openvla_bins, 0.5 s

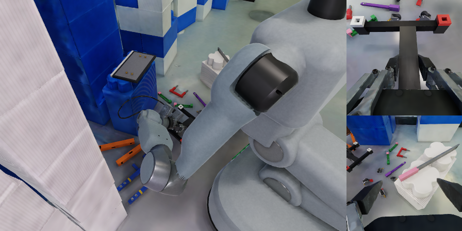R 424 -300 1204, -75 27 60, 25 -73 64, 101. L 55 55 1167, 53 11 84, 67 55 -49, 34. Camera 1000, 0 -67 -75

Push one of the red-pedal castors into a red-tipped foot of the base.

127 177 141 128 118 108 153 115 136 110 127 129 130 0
